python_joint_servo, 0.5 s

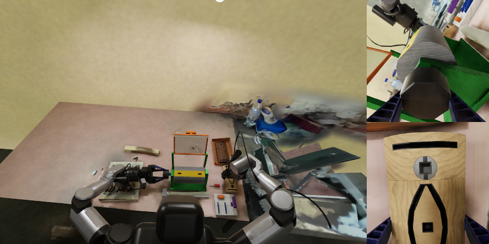R joints 65 -133 -68 -97 -106 62 -57, 427 -355 27, 24 -2 -97, -4 -100 0, 84. L joints 113 149 98 -81 17 -64 98, 405 72 105, 0 -100 1, -45 -1 -89, 54. Camera -91 -22 1077, 70 -1 -71, 2 -100 3
right.servo_j([1.131, -2.323, -1.192, -1.694, -1.849, 1.088, -1.000])
right.gripper.move(0.084)
left.servo_j([1.975, 2.607, 1.710, -1.422, 0.302, -1.117, 1.709])
left.gripper.move(0.054)

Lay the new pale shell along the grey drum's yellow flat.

right.servo_j([1.085, -2.310, -1.217, -1.675, -1.875, 1.148, -1.020])
right.gripper.move(0.068)
left.gripper.move(0.030)
